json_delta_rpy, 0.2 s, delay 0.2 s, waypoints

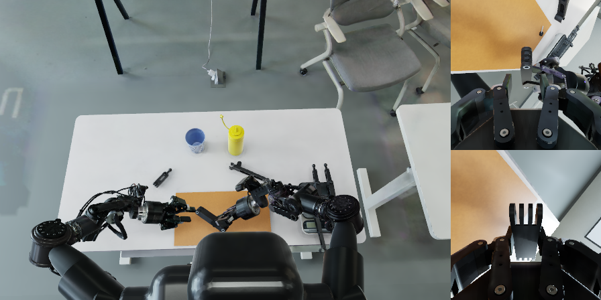R 270 37 110, -21 77 -61, -61 39 69, 33. L 288 131 139, 7 -84 -53, 57 -41 72, 43. Camera 34 -2 1272, 41 1 -91, 0 -100 -1

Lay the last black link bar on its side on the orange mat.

{"right": {"position": {"x": -2.7, "y": 3.9, "z": 1.5}, "rotation": {"roll": 0.2, "pitch": 0.2, "yaw": 0.1}, "grip": 0.23}, "left": {"position": {"x": 0.0, "y": -10.0, "z": -5.0}, "rotation": {"roll": 0.0, "pitch": -0.1, "yaw": 0.0}}}
